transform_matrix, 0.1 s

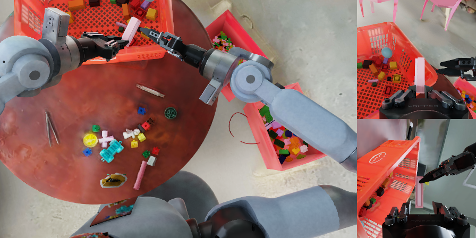R 505 -167 842, 73 65 -21, -2 32 95, 45. L 511 -103 826, 33 -59 -73, -72 -66 21, 18. Camera 141 -142 1561, 17 -5 -98, -28 -96 0
right matrix: -0.683 -0.022 0.730 0.505 0.686 0.323 0.652 -0.167 -0.250 0.946 -0.206 0.842; gripper: 0.045
left matrix: 0.605 -0.724 0.332 0.511 -0.463 -0.659 -0.593 -0.103 0.648 0.205 -0.733 0.826; gripper: 0.018

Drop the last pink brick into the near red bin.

right matrix: -0.684 -0.021 0.729 0.510 0.685 0.324 0.652 -0.163 -0.251 0.946 -0.207 0.840; gripper: 0.046
left matrix: 0.604 -0.724 0.332 0.511 -0.463 -0.658 -0.594 -0.103 0.648 0.205 -0.733 0.826; gripper: 0.000
